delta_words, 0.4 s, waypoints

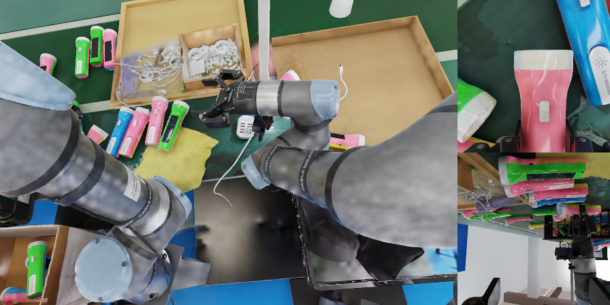R -147 564 394, -93 26 26, -27 0 -96, 88. L -541 736 351, 4 100 7, 84 0 -55, 42. Camera 776, -11 91 39, 99 12 0

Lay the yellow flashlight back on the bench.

R right 0 tipaway 0 close 1 L right 1 down 14 tipaway 0 open 14
